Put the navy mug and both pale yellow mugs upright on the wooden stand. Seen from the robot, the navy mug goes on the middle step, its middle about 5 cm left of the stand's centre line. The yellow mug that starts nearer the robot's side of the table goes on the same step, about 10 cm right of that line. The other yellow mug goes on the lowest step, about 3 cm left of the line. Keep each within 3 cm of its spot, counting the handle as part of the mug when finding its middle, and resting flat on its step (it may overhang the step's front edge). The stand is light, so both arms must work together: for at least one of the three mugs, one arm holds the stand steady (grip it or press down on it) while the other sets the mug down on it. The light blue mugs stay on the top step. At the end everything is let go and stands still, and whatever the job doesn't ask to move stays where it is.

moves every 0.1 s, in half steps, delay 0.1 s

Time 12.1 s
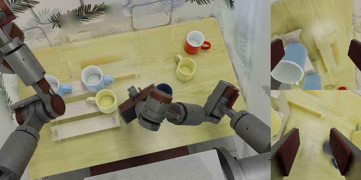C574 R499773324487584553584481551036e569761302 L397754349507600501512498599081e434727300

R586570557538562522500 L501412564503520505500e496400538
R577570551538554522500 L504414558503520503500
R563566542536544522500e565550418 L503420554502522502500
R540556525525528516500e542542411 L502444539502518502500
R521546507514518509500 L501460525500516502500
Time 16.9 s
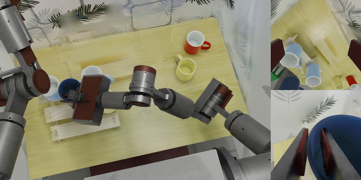C574 R437742307417554515519502598014e560756300 L398727368503600500540499592081e429697310

R439594450504498499490
R445600462
R461598479
R474590497
R484568509
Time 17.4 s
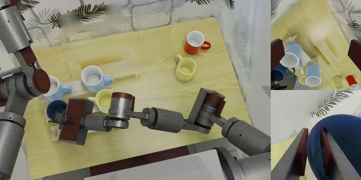C574 R423765297417554515519501598014e559760293 L398727368503600500540499592081e429697310

R491546514
R496522507
R500504502e499506487
Re499504487
hold
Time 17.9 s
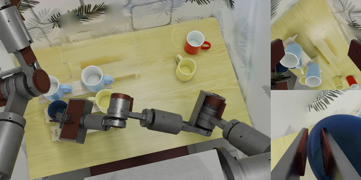C574 R421775299418554516519500598014e561762291 L398727368503600500540499592081e429697310

hold
hold
R496512507
R493524513
R496522509
R500518502
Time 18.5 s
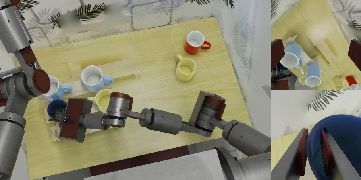C574 R420777301417554516519500598014e561762290 L398727368503600500540499592081e429697310

R500512500e498508479
R500506500e496508479
R500502500498500500518
R500498500500500500518
R500498500500500500509
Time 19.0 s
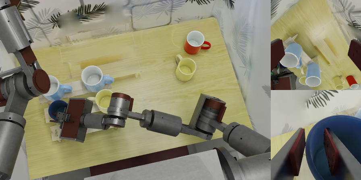C574 R420780301418554516519500598027e561763288 L398727368503600500540499592081e429697310

hold
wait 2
R500474500
R500448500
R507444504494506501500
R515448505488512499500
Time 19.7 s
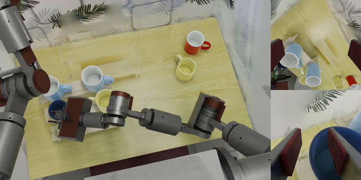C574 R420773301418555516519502598031e560762288 L398727368503600500540499592081e429697310

R544458516467528501500
R570466525448544503500
R591478534444550502500e524524474
R606488541442554504500e534524485
R617496547444556504505
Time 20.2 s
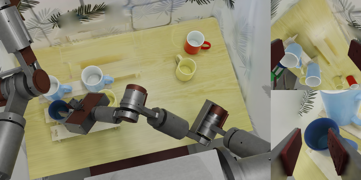C574 R437763307423560521551539577031e561765281 L398727368503600500540499592081e429697310

R621506548446556505505
R621512548447556507500
R621516548447556507500e544522485
R621520548449556508500e548520496
R621524555453554508500
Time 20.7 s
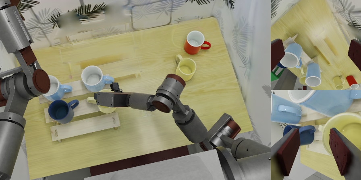C574 R466765319431568526573566518036e569772273 L398727368503600500540499592081e429697310

R622528553453556510500
R620532552453558510500
R616536549455556509500e538512494
R616538549455556509500e542512505
R617540554457558509500
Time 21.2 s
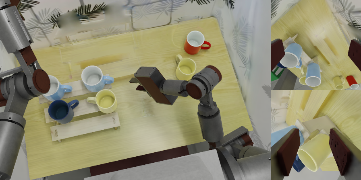C574 R499772333440575529557565450036e578775267 L398727368503600500540499592081e429697310

R616544551457562511500
R612548551457564511500
R610552550457564511500e525504509
R604554549457566511500e528504514
R600556548459566510500
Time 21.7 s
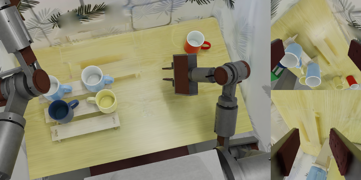C574 R530784347449581530506538408036e582776265 L398727368503600500540499592081e429697310

R581554540461564510500
R565550530463564509500
R537534516474548507500e503500505
R515520507485532505500e514504503
R507510504491514502500
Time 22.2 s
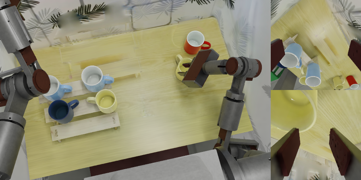C574 R550797356459587527450503414036e581775267 L398727368503600500540499592081e429697310

hold
hold
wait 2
R498516500
R496532501
R496536499
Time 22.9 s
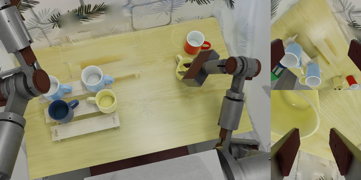C574 R551801357460588527444500417036e582776267 L398727368503600500540499592081e429697310

R496536499e530510484
R498536500500500500493e536512485
R502534498500500498493
R500520498500500500468
R500506500500500500470
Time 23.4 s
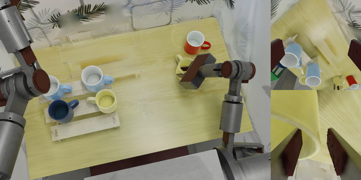C574 R550809357460588527444500417030e587777263 L398727368503600500540499592081e429697310

R500500500500500500488
R500500500500500500490e514504501
R500500500500500500490e514504501
R500500500500500500490
hold
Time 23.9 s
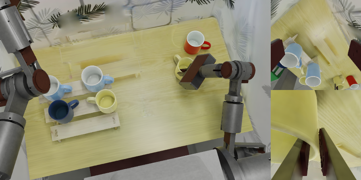C574 R550810357460587527444500417010e588778263 L398727368503600500540499592081e429697310

hold
R500478500
R498456500
R482428506
R467408511
R451396510
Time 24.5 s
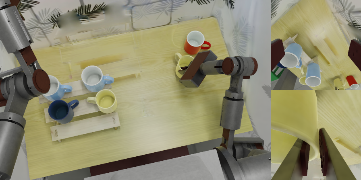C574 R548800357461588526444499417010e585776269 L398727368503600500540499592081e429697310

R441392508e468474573
R436394503e468470573
R435396498
R428400491504500501490
R423402486
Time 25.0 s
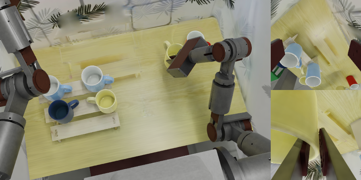C574 R532772358461588526444499417010e573768287 L398727368503600500540499592081e429697310

R421406475e450452551
R419410468e449450546
R417418460502486498490
R415424449502474500490
R415434439502466500490
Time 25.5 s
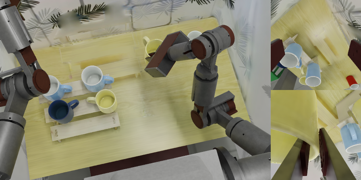C574 R512750351460588526447501415010e559756297 L398727368503600500540499592081e429697310

R412444432502462500490
R414458422500460500490
R416468415500458500490e489470532
R421484409500454498490
R426496408500452498490
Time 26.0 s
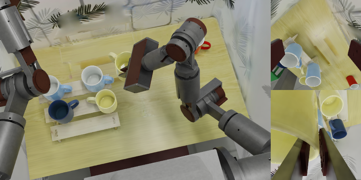C574 R487736328452587508484500401010e548744302 L398727368503600500540499592081e429697310

R429512403500452500490
R433526402500452498490
R439540403500452498490
R442552408500452500490
R447566413500454500490
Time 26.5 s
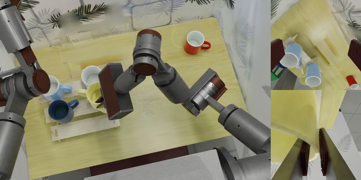C574 R468742302454588486530501405010e548742306 L398727368503600500540499592081e429697310

R452576418500456498490
R458590430498458498490
R463600443498458498490
R468610460498464498490
R472618478500468498490
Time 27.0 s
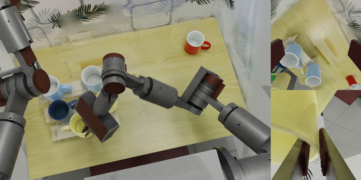C574 R455765283464588468566500425010e550743307 L398727368503600500540499592081e429697310

R480606498500476498490
R488594516500484498490
R492570519498494500490e504506499
R496548518
R498522508
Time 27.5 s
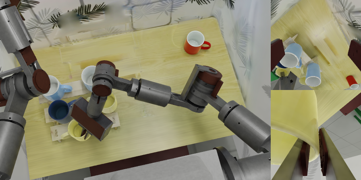C574 R450788285470588463578500437010e551743309 L398727368503600500540499592081e429697310

R502506502
hold
hold
R496510511
R493518521
R497524516
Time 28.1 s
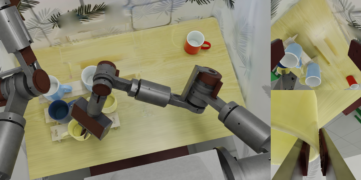C574 R449792286469587462578500437010e552744309 L398727368503600500540499592081e429697310

R498528508e502496509
R499522504e503496507
R502516502
R502510500
R502506502
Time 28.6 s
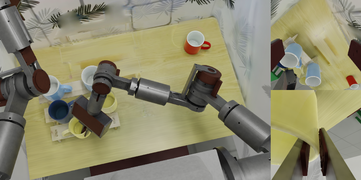C574 R449797288470588462578500437010e552743310 L398727368503600500540499592081e429697310

R500502502500500500518
R500500500500500500518
R502500500500500500508
hold
hold
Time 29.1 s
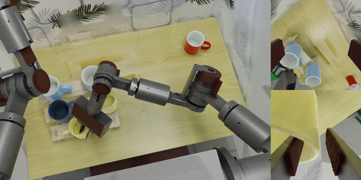C574 R449797288470588462578500437027e552743310 L398727368503600500540499592081e429697310

hold
R500474500
R500448500
R511444498500500500506
R522448494500500500506
R556464485502500500509
R588476480502498500508e558560488
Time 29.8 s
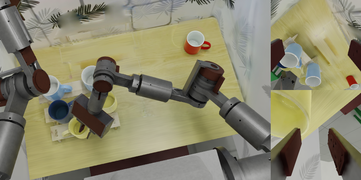C574 R453785286469587462578500437035e554742313 L398727368503600500540499592081e429697310

R607488476500498500510e569576474
R617494470498500500507
R608498474500500500505
R603502479
R575502483
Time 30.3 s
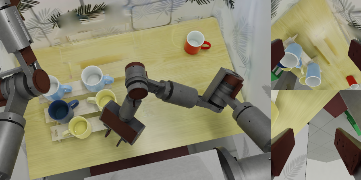C574 R481782280470588462578500438049e572756311 L398727368503600500540499592081e429697310

R550502488e535524487
R524500495e517514489
R505500497
hold
hold
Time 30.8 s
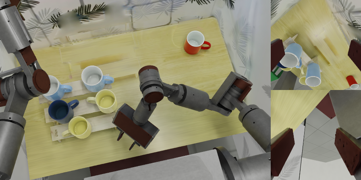C574 R490782277470588462578500438050e580760310 L398727368503600500540499592081e429697310

hold
hold
hold
hold
hold
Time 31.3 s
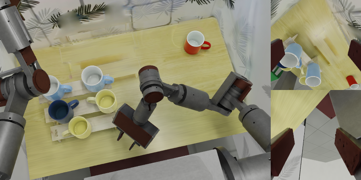C574 R490782277470588462578500438050e580760310 L398727368503600500540499592081e429697310

hold
hold
hold
hold
hold
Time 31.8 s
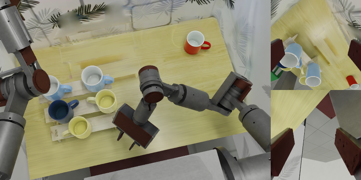C574 R490782277470588462578500438050e580760310 L398727368503600500540499592081e429697310

done
